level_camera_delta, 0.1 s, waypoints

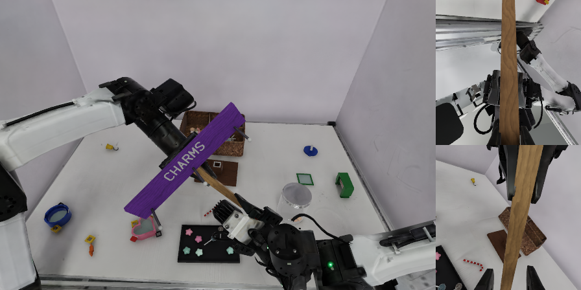R 46 459 314, -51 15 85, 61 -62 48, 28. L -13 402 344, 71 52 -46, 70 -54 47, 16. Camera 691, 1 67 75, 100 -2 0

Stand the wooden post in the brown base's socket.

R501495498500503513499 L500504501500501502484
